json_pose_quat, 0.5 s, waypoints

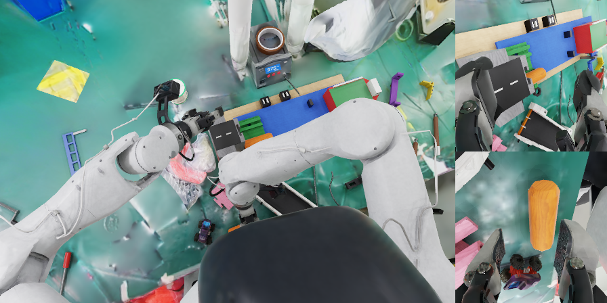R 198 -35 66, -37 -5 -93, -92 -11 38, 50. L 479 2 240, 44 -65 -61, -18 -74 65, 70. Camera 193 25 1044, 21 -5 -98, -25 -97 0
{"right": {"position": [0.198, -0.035, 0.066], "rotation": [0.144, 0.733, -0.652, -0.126], "gripper": 0.050}, "left": {"position": [0.479, 0.002, 0.240], "rotation": [0.364, 0.898, -0.002, 0.248], "gripper": 0.070}}

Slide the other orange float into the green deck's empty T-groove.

{"right": {"position": [0.169, -0.040, 0.049], "rotation": [0.007, 0.750, -0.662, -0.008]}, "left": {"position": [0.479, 0.002, 0.239]}}
